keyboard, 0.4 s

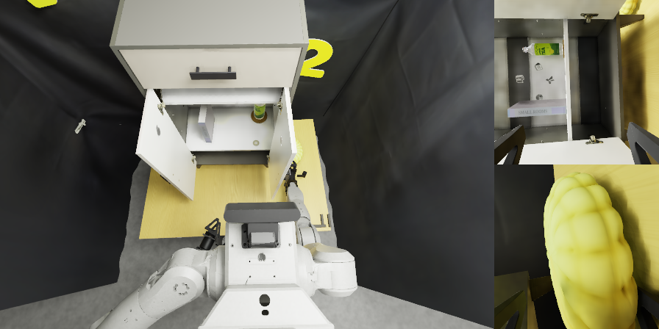R 278 1553 560, 6 30 95, -1 95 -30, 88. L -161 1287 140, 41 10 91, -4 100 -9, 86. Camera 1607, -1 94 33, 100 1 0

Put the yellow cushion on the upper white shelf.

R> r3 w3 k1 j1 z2
